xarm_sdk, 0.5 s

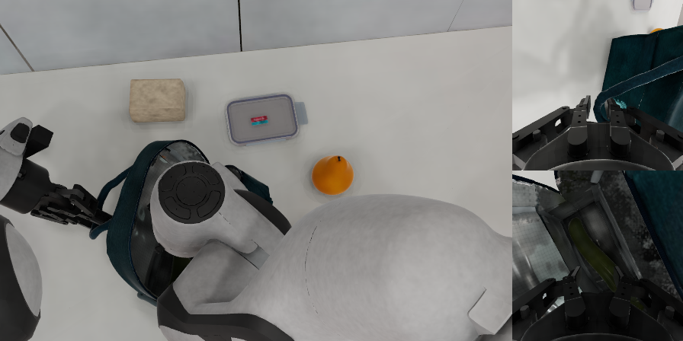R 342 104 93, 9 12 -99, -77 -62 -15, 51. L 399 241 80, -27 -65 -71, -11 -71 70, 24. Camera 99 20 1017, 35 -4 -93, -11 -99 0
right.set_servo_cartesian([341.5, 104.1, 93.0, -171.3, 2.2, -50.7])
right.set_gripper_position(509)
left.set_servo_cartesian([399.3, 241.1, 79.9, 135.4, 7.1, -15.7])
left.set_gripper_position(244)

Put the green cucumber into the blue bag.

right.set_servo_cartesian([358.3, 108.7, 135.2, -179.9, 0.0, -105.9])
right.set_gripper_position(511)
left.set_servo_cartesian([399.1, 241.3, 80.2, 135.4, 7.1, -15.8])
left.set_gripper_position(243)
